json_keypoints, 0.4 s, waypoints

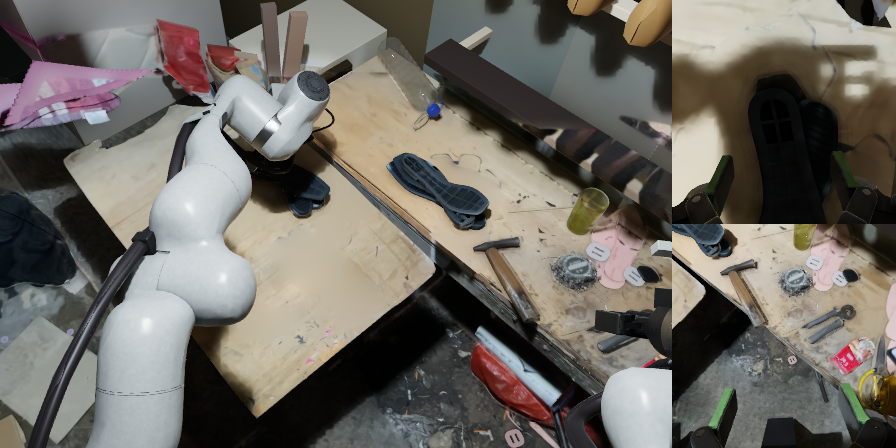R 346 -364 380, 44 -2 -90, 0 -100 2, 86. L 808 300 68, 15 41 -90, 88 -47 -7, 80. Camera -4 43 1206, 49 5 -87, 10 -99 0
{"right": {"points": [292.6, -361.8, 488.0, 345.5, -311.1, 379.3, 345.7, -416.7, 381.5]}, "left": {"points": [790.3, 251.2, 175.9, 852.3, 276.3, 64.4, 764.1, 323.4, 71.0]}}

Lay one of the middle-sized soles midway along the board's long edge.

{"left": {"points": [793.7, 271.8, 136.7, 857.3, 296.4, 25.8, 768.5, 343.6, 31.1]}}
